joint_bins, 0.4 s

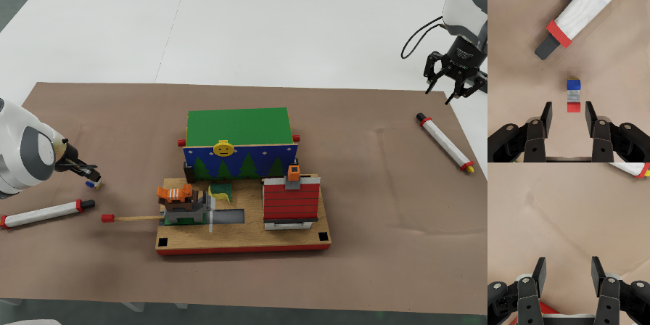R joints -1 13 -9 -88 3 100 36, 626 -495 263, 0 0 -100, -71 -70 1, 51. L joints 10 -10 -8 -150 -21 151 -130, 470 451 65, 21 -12 -97, 44 90 -1, 44. Camera -2 -10 827, 57 2 -82, 4 -100 0

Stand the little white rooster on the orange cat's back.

128 128 128 128 128 128 128 149 128 128 127 128 130 128 126 127
